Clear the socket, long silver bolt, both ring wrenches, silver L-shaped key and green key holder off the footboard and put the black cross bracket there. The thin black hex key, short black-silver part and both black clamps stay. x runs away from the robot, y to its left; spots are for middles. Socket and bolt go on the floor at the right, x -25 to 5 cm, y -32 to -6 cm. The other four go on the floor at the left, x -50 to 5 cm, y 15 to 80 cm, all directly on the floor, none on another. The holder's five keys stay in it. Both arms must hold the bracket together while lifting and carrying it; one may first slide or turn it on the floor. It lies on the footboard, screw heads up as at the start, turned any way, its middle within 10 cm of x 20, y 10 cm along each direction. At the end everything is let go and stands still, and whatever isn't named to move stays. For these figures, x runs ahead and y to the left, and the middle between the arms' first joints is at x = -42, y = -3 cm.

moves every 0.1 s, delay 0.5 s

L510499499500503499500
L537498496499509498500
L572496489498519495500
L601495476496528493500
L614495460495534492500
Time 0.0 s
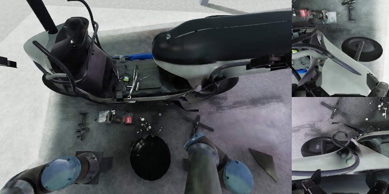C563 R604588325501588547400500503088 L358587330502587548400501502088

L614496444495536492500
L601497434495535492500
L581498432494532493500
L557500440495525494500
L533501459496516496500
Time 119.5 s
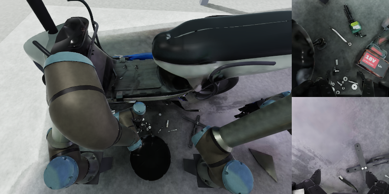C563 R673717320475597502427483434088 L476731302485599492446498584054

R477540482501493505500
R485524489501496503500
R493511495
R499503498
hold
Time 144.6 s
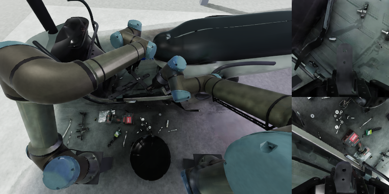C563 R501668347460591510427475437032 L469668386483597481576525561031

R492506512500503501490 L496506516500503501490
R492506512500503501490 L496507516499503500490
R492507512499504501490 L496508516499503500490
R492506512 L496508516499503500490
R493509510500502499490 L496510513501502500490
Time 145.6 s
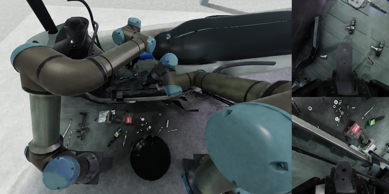C563 R494673358460591512422474443032 L466673400481596481580526553031

R498513502502499498490 L497512503503499498490
R498511501 L498510502
R499511500 L499510501
R499511499 L499510501
R499510499 L500510500
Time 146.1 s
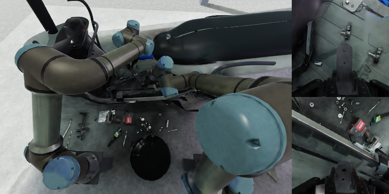C563 R492679361463592516420478444032 L465678403483597485582523553031

R499507499 L500507500
R499506499 L500506501
R500503499500500500523 L500503500500500500523
R500502499500500500523 L500502500500500500523
R499501499500500500523 L500501500500500500523
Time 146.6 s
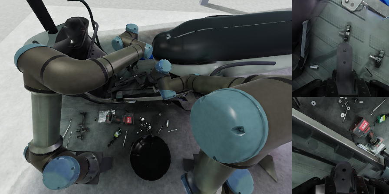C563 R492684362464592517420480443032 L464683404485598487582520554031

R499501500500500500515 L500501500500500500517
hold
hold
hold
hold
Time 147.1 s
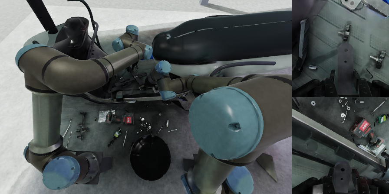C563 R492685361464592517420480443046 L464684404485598487582520554043

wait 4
R504492498 L501491501
R507483496 L503483503
R511472494 L505470505
R512468493 L506465506
R509459486 L504455494
R504452478 L501450482
R500450475 L500448475
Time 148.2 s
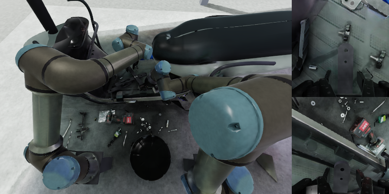C563 R492684361464592517420480443055 L465683404484598487582520554054

R499454476 L500453477
R500472486 L500471487
R500488493 L500487494
hold
hold
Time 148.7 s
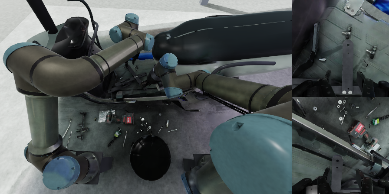C563 R496667355464592517420480443055 L466665401484598487582520554054

hold
hold
hold
hold
hold
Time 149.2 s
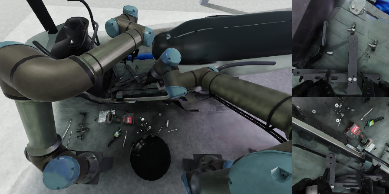C563 R495657351464592517420480443055 L466656397484598487582520554054

hold
hold
hold
hold
hold
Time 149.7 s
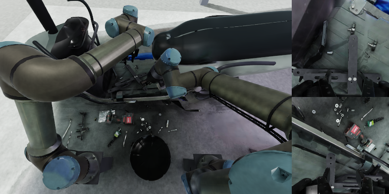C563 R496658351464592517420480443055 L466656397485598487582520554054

done
